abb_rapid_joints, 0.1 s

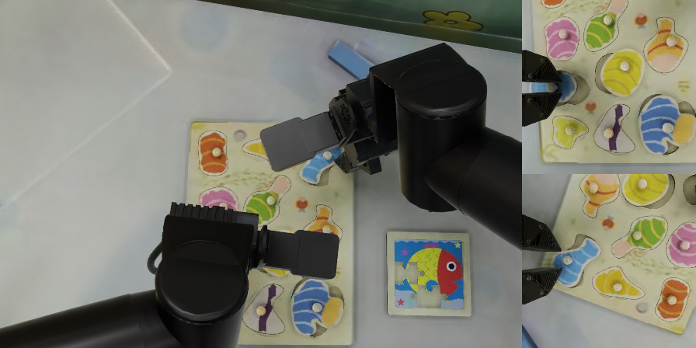R joints -47 -14 89 -57 20 18 50, 402 -58 45, 3 9 -100, 88 46 7, 19. L joints -13 18 -69 -89 -52 65 -62, 238 88 46, 0 8 -100, -100 -2 0, 11. Camera 157 15 1035, 20 3 -98, 13 -99 0
T_ROB_R: MoveAbsJ [-46.6,-14.3,88.6,-56.7,19.5,17.6,49.6], vmax, fine, tool0;
T_ROB_R: g_MoveTo 18.8;
T_ROB_L: MoveAbsJ [-13.3,18.3,-69.1,-89.1,-51.8,65.3,-62.0], vmax, fine, tool0;
T_ROB_L: g_MoveTo 11.2;

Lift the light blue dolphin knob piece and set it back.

T_ROB_R: g_MoveTo 18.6;
T_ROB_L: MoveAbsJ [-13.8,27.7,-69.3,-97.6,-50.2,56.5,-63.5], vmax, fine, tool0;
T_ROB_L: g_MoveTo 8.6;
